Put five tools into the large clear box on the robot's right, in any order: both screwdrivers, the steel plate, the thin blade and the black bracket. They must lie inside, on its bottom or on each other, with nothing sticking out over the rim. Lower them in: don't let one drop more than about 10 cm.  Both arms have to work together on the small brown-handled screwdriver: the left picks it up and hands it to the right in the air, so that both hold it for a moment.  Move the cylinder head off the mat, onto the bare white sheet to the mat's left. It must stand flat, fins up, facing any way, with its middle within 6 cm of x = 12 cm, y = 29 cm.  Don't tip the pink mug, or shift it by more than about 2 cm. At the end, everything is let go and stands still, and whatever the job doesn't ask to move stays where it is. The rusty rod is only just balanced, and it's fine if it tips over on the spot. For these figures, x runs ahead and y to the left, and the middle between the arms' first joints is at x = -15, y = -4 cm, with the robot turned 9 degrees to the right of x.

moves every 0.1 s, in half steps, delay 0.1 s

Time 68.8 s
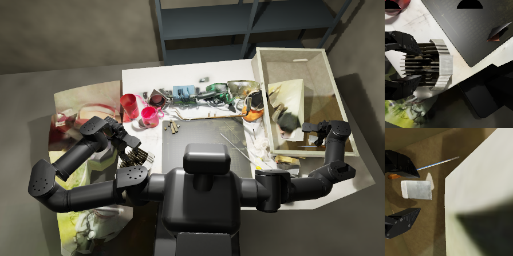C562 R691811401523596518518478596068e636727315 L421778359510599492444499417049e375701294

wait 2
R498488500
R496474500500502500500
R494438497498506498500
R488412497496506496500
R478384502496506496500
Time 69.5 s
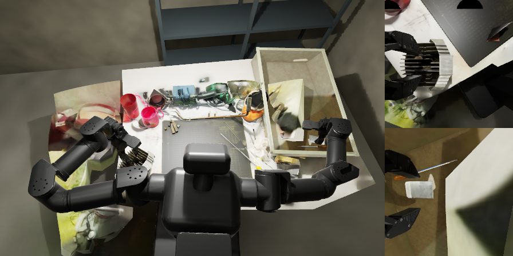C562 R690803400523596516521479596068e638724312 L421778359510599492444499417049e375701294

R468374501494508497500
R447376506500508502500
R429384511504508504500
R407406508505508511460
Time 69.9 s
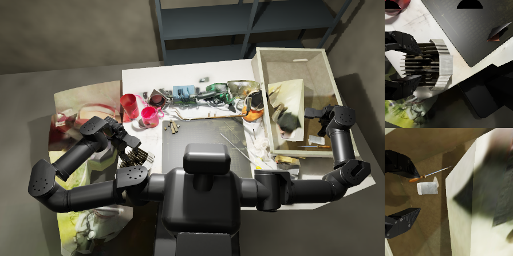C562 R681779400523596512527482594068e641712307 L421778359510599492444499417049e375701294

R386426512510506515460
R376452511512506519468
R372470511512506519487
R368488510514506522500
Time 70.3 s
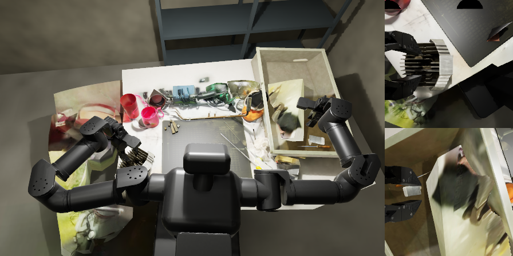C562 R657765403511598519536479591031e642698303 L421778359510599492444499417049e375701294

R366488514518506524500e499472488
R368488512516506524500
R368488512516506524500
R362490514517506526500
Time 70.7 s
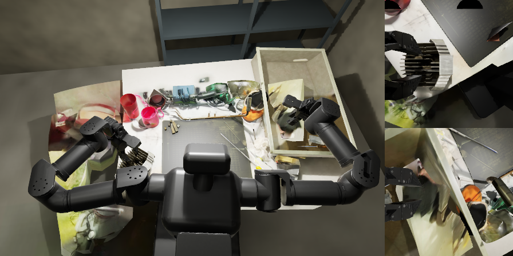C562 R630764406495595530545476586029e642695301 L421778359510599492444499417049e375701294

R364490512515506526500
R370504494512508523500
R375516481508510521500
R405538450499512512500
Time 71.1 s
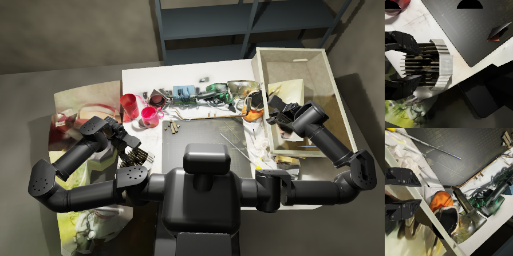C562 R603764407481590540555476580029e642699302 L421778359510599492444499417049e375701294

R425554430491514507500
R461572407482514498500
R483580398479514494500
R500588389475514491500
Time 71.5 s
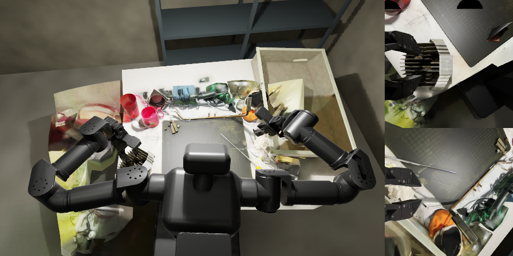C562 R590775392481591536564484575029e642699302 L421778359510599492444499417049e375701294

R506590386473514491500
R508586390473514491500
R507582394475512493500
R505576416478508496500e500504502
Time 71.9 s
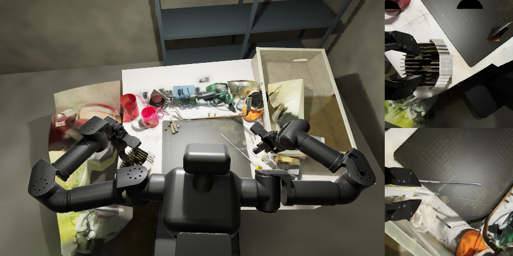C562 R590792371489597521571493570029e642699302 L421778359510599492444499417049e375701294

R505572432482506496500
R503568456488504499500
R503564470492502501500
R504548484
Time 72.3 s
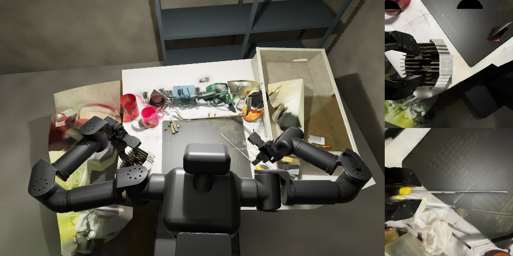C562 R591806360492599512574498567029e642701302 L421778359510599492444499417049e375701294

R501532488
R499514494
R498506496
hold
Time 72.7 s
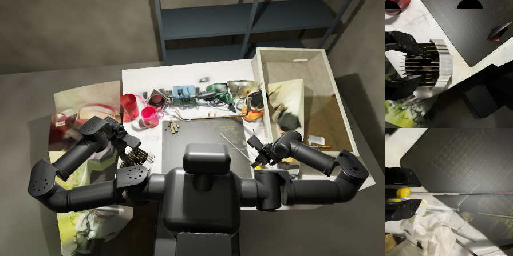C562 R591811359491599511574499567029e642704303 L421778359510599492444499417049e375701294

hold
R502500496
R502500496
hold
hold
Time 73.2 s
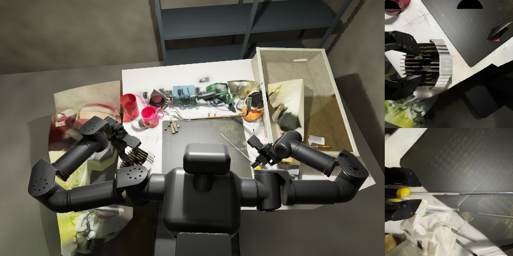C562 R591811359491599511574499567029e642704303 L421778359510599492444499417049e375701294

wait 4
R502506498500502502500
R506512497498504504500
R506522497
R504526500
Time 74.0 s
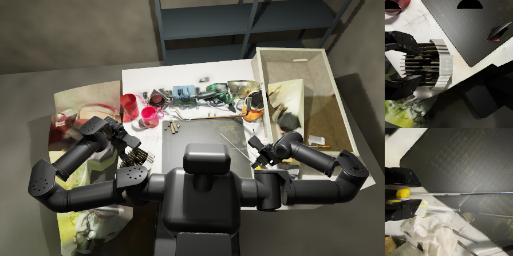C562 R592813358490599510575501566029e642703303 L421778359510599492444499417049e375701294

R498522500
R498514500
R500506500500500500471
R502504500500500498471
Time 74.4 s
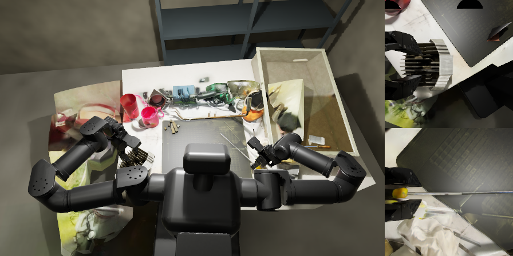C562 R592816358490599510575501566025e642706303 L421778359510599492444499417049e375701294

R502502500500500498480
R500500500500500500494
R500500500500500500494
R500502500500500500494
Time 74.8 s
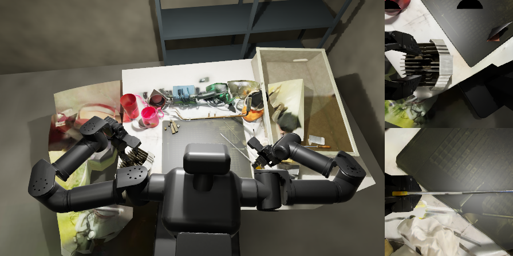C562 R592816358491599510575500566007e642707303 L421778359510599492444499417049e375701294

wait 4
R490492499
R480482498
R458454502
R441430510504502500494
R436406534508506505494
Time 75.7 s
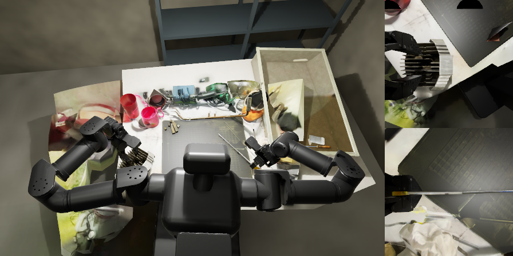C562 R586811357491599509576501565007e642709305 L421778359510599492444499417049e375701294

R447394549509510507494
R476388578515518508494
R493386590517520510494
R506384597517524510494
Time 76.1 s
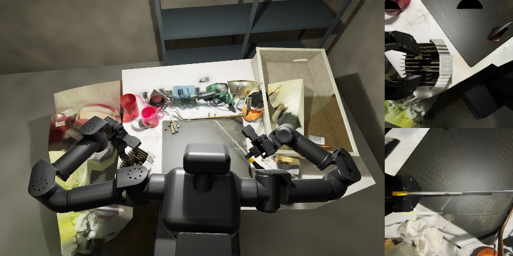C562 R577791365487598515582502557007e641713309 L421778359510599492444499417049e375701294

R506384595517524512494
R522390593517526508494
R539394591515528506494
R568414582514532501494
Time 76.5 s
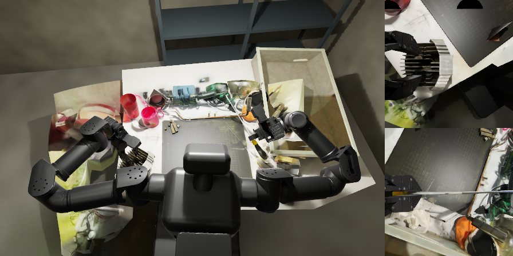C562 R581769383485595527591502542007e640712313 L421778359510599492444499417049e375701294

R593430574515534495494
R617458555511534489494
R626478541507532489494
R636494528505532486494
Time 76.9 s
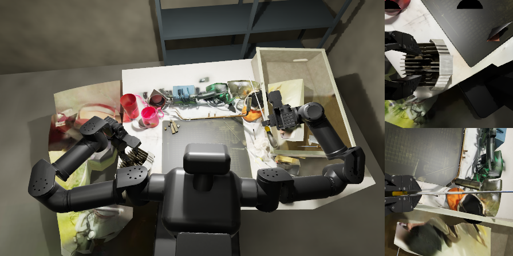C562 R600758396497593537598495520007e640708312 L421778359510599492444499417049e375701294

R637502520506530485494
R637504518504530484494
R635504518504532484494
R635506518504530484494
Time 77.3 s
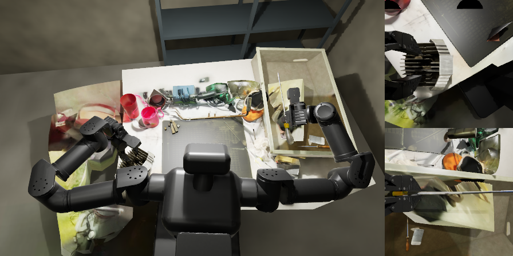C562 R628759401516591539599483498007e642704308 L421778359510599492444499417049e375701294

R635508518504530484494
R633514518501528486494
R627522519501528488494
R617538520499524490494
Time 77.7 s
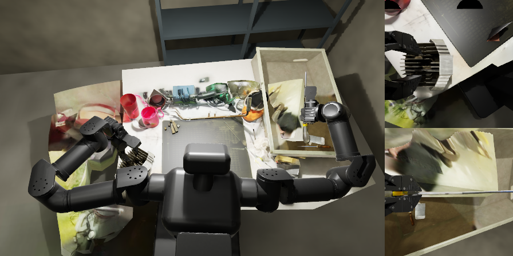C562 R657762405535587535593472477007e641707310 L421778359510599492444499417049e375701294

R609554519497520492494
R589572517494516497494
R573582514492512499494
R555592512490508503494
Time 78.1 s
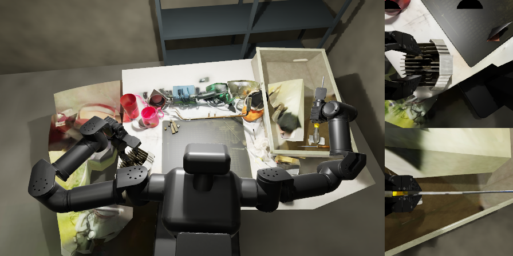C562 R679774408544586527587465466007e638714319 L421778359510599492444499417049e375701294

R547598511487504505494
R535598510485502505494
R527594509487500505494
R517580510489500505494
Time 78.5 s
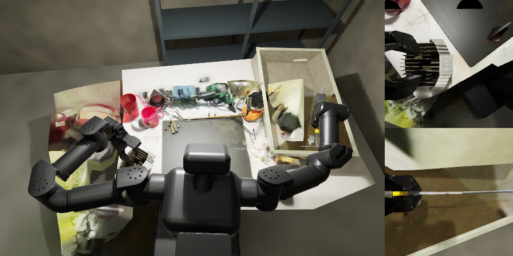C562 R688795410542589517588465467007e632719330 L421778359510599492444499417049e375701294

R518564504490500503494
R511538507496500502520
R508520505498502500520
R506508503498502500517
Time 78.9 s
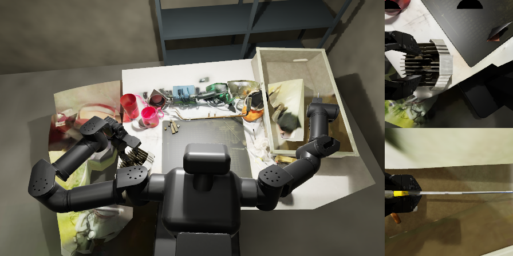C562 R691807410541590512588464469014e625721340 L421778359510599492444499417049e375701294

R498502502500500502507
R498496504
hold
hold
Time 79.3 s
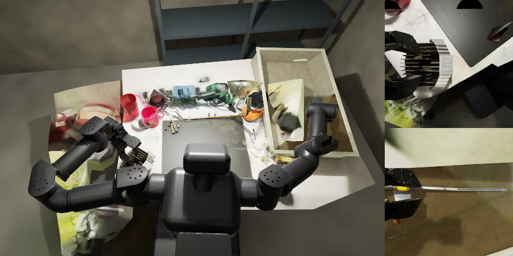C562 R691808411540591512588465469026e624721341 L421778359510599492444499417049e375701294

hold
hold
hold
R498490502498494500500
R494480501496488498500
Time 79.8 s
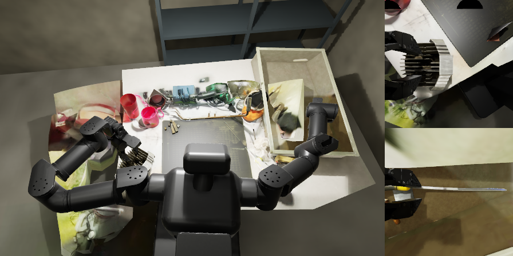C562 R691807411540591512589465470026e625721341 L421778359510599492444499417049e375701294

R490452503494474495500
R486434501491464493500
R480406500487448489500
R471388507485438488500
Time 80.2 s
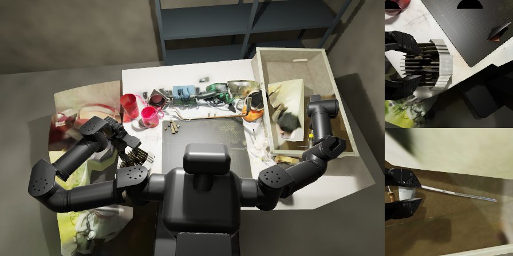C562 R688797411540590516592461491026e631716333 L421778359510599492444499417049e375701294

R459388504485432488500
R448398501485432486500
R430416497487430487500
R414430497487430489500
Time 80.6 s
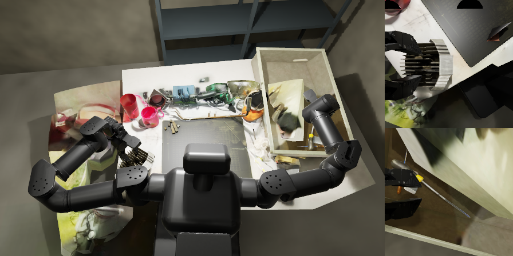C562 R679775412537589525581455539026e639707319 L421778359510599492444499417049e375701294

R400452492487430491500
R388468490489430491500
R377486483489430493500
R369498482491430493500
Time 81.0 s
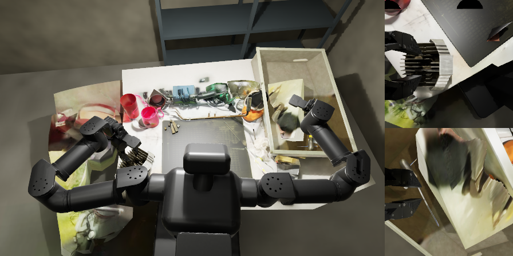C562 R658766411528590534547456576026e642704305 L421778359510599492444499417049e375701294

R369502482491430493500
R371504480489430493500
R371502482491430491500
R371502482491430491500
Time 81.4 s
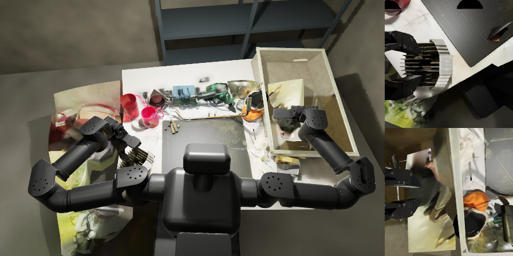C562 R630766408514591539500461592026e643703298 L421778359510599492444499417049e375701294

R369504482489430493500
R371504486489430493500
R388522492489432489500
R408538498487432487500
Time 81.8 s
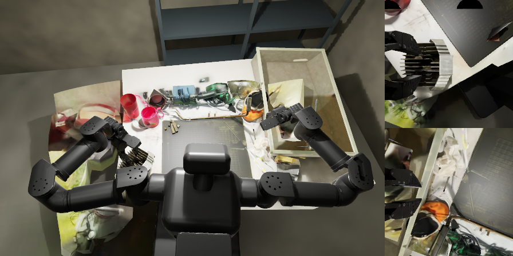C562 R604767405500593536452469582026e642704302 L421778359510599492444499417049e375701294

R438562501484434484500
R461578510482434482500
R489598513480436480500
R502606518480438478500e453558602
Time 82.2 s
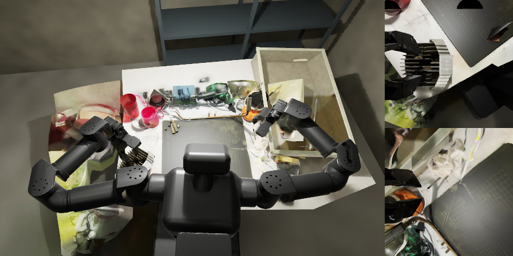C562 R593779406498597524415485551026e638708319 L421778359510599492444499417049e375701294

R510606519480442478500e443562599
R502604516480444482500
R506590517483456486500
R508578515487466489500
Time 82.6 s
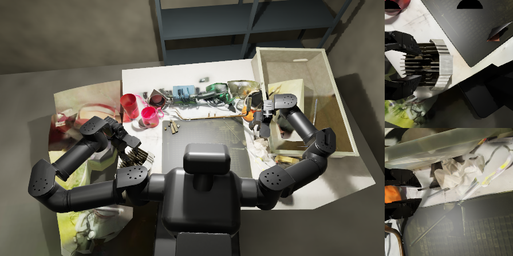C562 R595800409506599512401504511026e628718338 L421778359510599492444499417049e375701294

R513566513492480495500
R513560511494490501500
R514544505496496502500
R506528501
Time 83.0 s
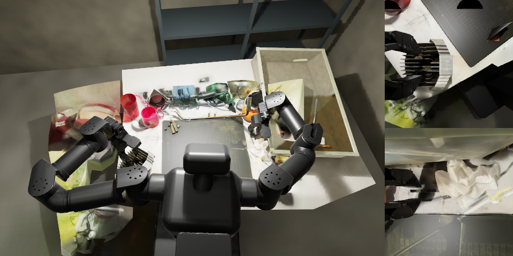C562 R598813412508599508400508497026e619722346 L421778359510599492444499417049e375701294

R500512500
R498504498
hold
hold
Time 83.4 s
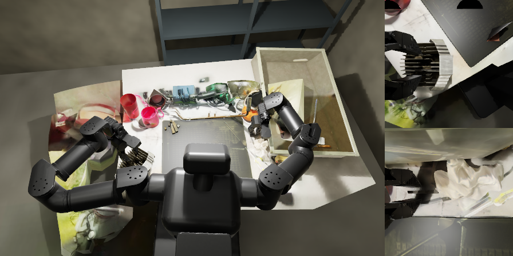C562 R599815413508599508400508497026e618723347 L421778359510599492444499417049e375701294

hold
R502504504500500502500
R505510511500500504500
R507510511
R503506508
R502504504
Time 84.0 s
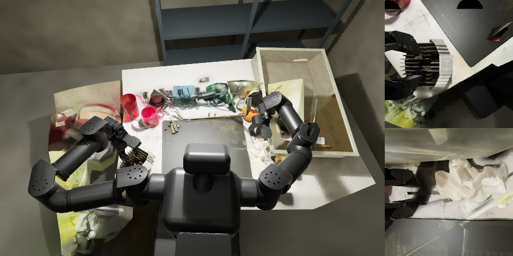C562 R599817414506600507400506497026e616723349 L421778359510599492444499417049e375701294

R500504502e497488508
R500504500e497486506
R502506500
R502506500
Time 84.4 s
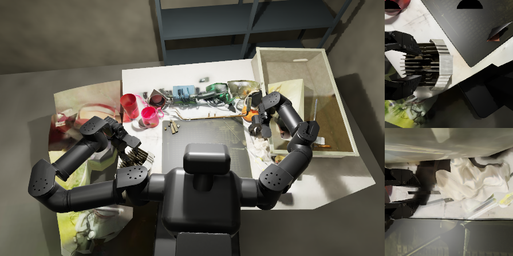C562 R599817415505600507400506497026e616721349 L421778359510599492444499417049e375701294

R502508500
R502508498498500500482
R502508498498500498482
R506508499500500498487
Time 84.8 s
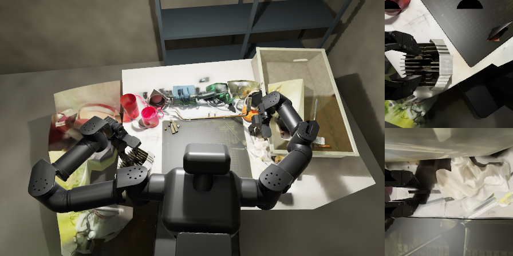C562 R598817415504600507400504496017e616721350 L421778359510599492444499417049e375701294

R512508497
R515508495
R511508495
R511508495
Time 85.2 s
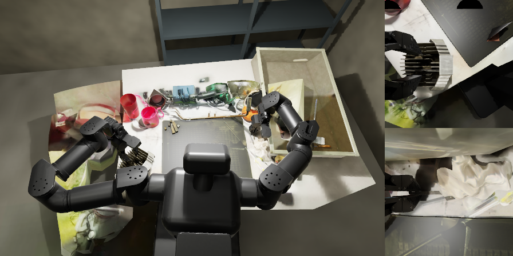C562 R598817415504600508400504496008e616721350 L421778359510599492444499417049e375701294

R511508495498500496493
R511510495498500496493
R511508495498500496494
R511508495498500496494
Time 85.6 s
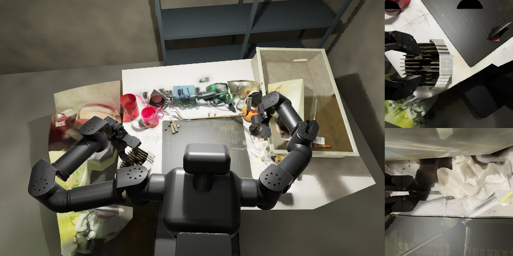C562 R598817415504600508400505496007e615721350 L421778359510599492444499417049e375701294

R511508495498502496494
R513508495
R511508495
R511508495
R511508495
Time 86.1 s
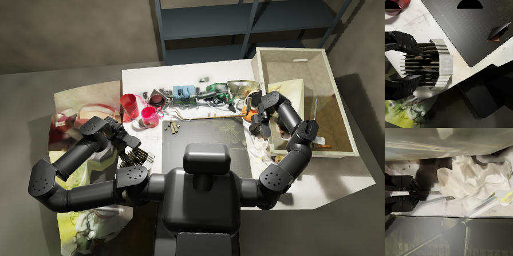C562 R598817415505600507400505496007e616721350 L421778359510599492444499417049e375701294

R511508495
R495496491500500500494
R481482488502498502494
R462452478504500502494
R457430473506502503494
R475406469506508503494
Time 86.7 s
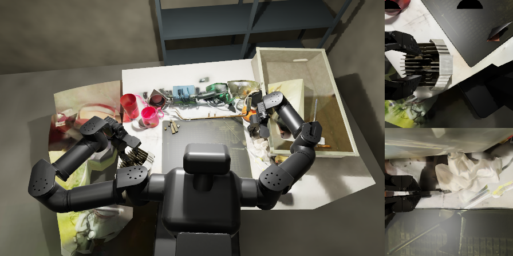C562 R593811412504600509400504497007e620719346 L421778359510599492444499417049e375701294

R497384474508516503494
R512370479510520505494
R518368480510522505494
R542376482510526503494
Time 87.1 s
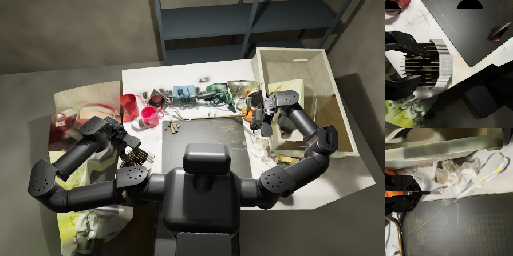C562 R592788406502599512400501509007e630712335 L421778359510599492444499417049e375701294

R560386482512526501494
R594416486510530499494
R614440490510530497494
R633474494509530495494
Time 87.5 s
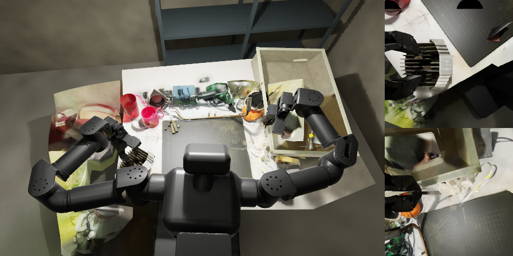C562 R606768402505598518404499528007e637706322 L421778359510599492444499417049e375701294

R637492494509530495494
R639502495507530495494
R639504495505528494494
R637504494504528496494
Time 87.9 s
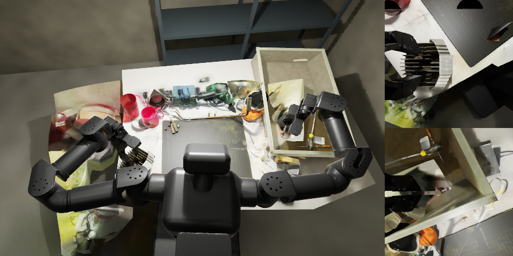C562 R634766402513597522412501547007e640704314 L421778359510599492444499417049e375701294

R637504494506528497495
R637506494509530495494
R637510494509530495494
R631528494508530497494e497512512
